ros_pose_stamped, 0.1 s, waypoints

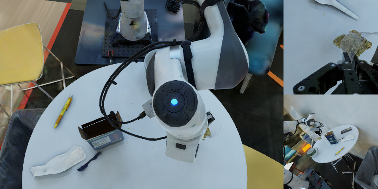R 636 202 117, -15 31 -94, -44 83 34, 7. Camera 814 39 725, -45 0 -89, 0 100 0
pose: {position: {x: 0.6359, y: 0.2018, z: 0.1167}, orientation: {x: 0.235, y: -0.956, z: -0.172, w: 0.035}}
gripper: {position: 0.0073}

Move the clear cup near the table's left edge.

pose: {position: {x: 0.6806, y: 0.2654, z: 0.0816}, orientation: {x: 0.362, y: -0.915, z: -0.163, w: 0.067}}
gripper: {position: 0.0070}
